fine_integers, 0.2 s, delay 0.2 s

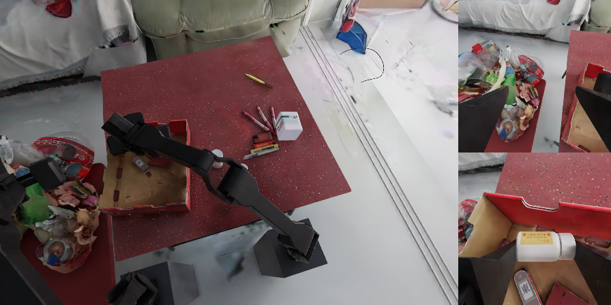R 471 165 71, 62 18 -77, 7 -98 -17, 59. L 304 384 286, 72 24 -65, 25 -97 -8, 86. Camera -8 -15 802, 42 -12 -90, -28 -96 -1
47137,16495,7097,-27869,-153,-9770,5910,30443,38393,28557,-26877,-2868,-12135,8600

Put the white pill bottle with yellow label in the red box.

47399,16797,3379,-28120,-118,-9626,8230,30456,38373,28552,-26874,-2856,-12138,8600
